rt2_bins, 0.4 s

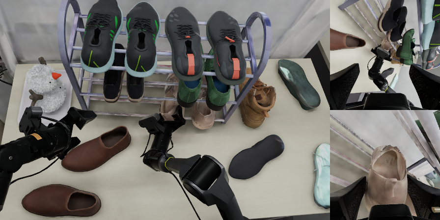R 447 -121 98, 92 -32 -23, -6 -70 71, 76. L 284 153 347, 54 -57 -62, 37 -50 78, 100. Camera -3 6 1046, 43 -10 -90, -5 -99 9

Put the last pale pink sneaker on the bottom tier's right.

0 128 127 120 170 118 121 165 128 128 128 128 128 128 0
